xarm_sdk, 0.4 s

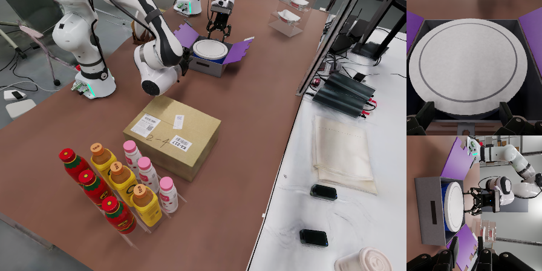R 422 -313 231, -9 97 -20, -1 20 98, 30. L 387 90 95, 6 -71 -71, -100 -8 0, 85. Camera 846 -1122 841, -22 55 -80, 90 44 6
right.set_servo_cartesian([422.1, -313.1, 230.7, 101.7, -0.3, -174.7])
right.set_gripper_position(297)
left.set_servo_cartesian([387.1, 89.6, 95.4, 179.7, -45.1, -85.1])
left.set_gripper_position(845)

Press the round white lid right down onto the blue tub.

right.set_servo_cartesian([421.8, -313.2, 230.6, 101.8, -0.3, -174.6])
right.set_gripper_position(298)
left.set_servo_cartesian([390.9, 75.7, 86.5, 179.2, -45.1, -84.5])
left.set_gripper_position(850)
